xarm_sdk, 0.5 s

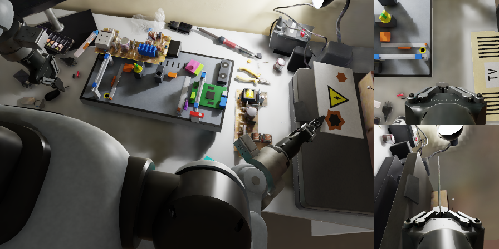R 320 -496 205, 75 -65 -14, 1 -20 98, 3. L 317 220 150, -1 -16 -99, -100 5 0, 0. Camera -36 -206 865, 39 7 -92, 17 -99 0
right.set_servo_cartesian([320.4, -495.8, 204.9, 98.2, -8.3, 47.8])
right.set_gripper_position(25)
left.set_servo_cartesian([317.2, 219.6, 149.8, 179.9, -9.0, -93.1])
left.set_gripper_position(0)

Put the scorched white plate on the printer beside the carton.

right.set_servo_cartesian([319.4, -496.4, 184.3, 98.2, -8.3, 47.7])
right.set_gripper_position(0)
left.set_servo_cartesian([317.2, 219.4, 149.7, 179.9, -9.0, -93.0])
